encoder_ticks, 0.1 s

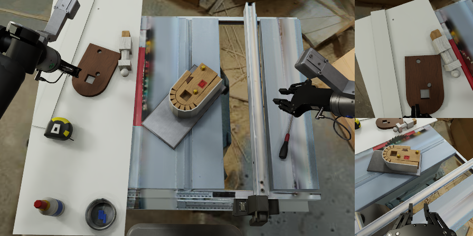R joints 113 68 -125 -97 71 27 34, 488 -212 155, 36 56 -75, 84 -55 0, 22. L joints -94 42 113 -60 -91 57 -12, 593 322 66, 27 -8 -96, -36 -93 -2, 0. Camera 172 32 909, 33 0 -95, 1 -100 0
3338,2827,626,941,2859,2351,2436,22,973,2528,3329,1370,1008,2701,1916,0

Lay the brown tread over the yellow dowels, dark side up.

3338,2827,626,941,2859,2351,2436,22,953,2509,3385,1393,967,2682,1905,0
